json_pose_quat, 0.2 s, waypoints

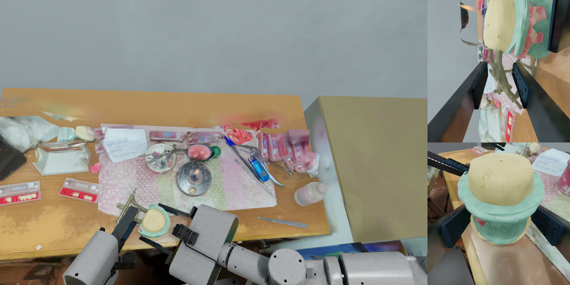R 471 19 18, 51 72 -47, 81 -58 0, 73. L 486 68 56, 75 -51 -43, -43 12 -89, 31. Camera 382 29 733, 35 -23 -91, -18 -97 18
{"right": {"position": [0.471, 0.019, 0.018], "rotation": [0.234, -0.763, -0.392, -0.457], "gripper": 0.073}, "left": {"position": [0.486, 0.068, 0.056], "rotation": [0.214, -0.448, 0.717, -0.490], "gripper": 0.031}}

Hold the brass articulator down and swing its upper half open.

{"right": {"position": [0.472, 0.020, 0.021], "rotation": [0.234, -0.761, -0.395, -0.459], "gripper": 0.033}, "left": {"gripper": 0.030}}
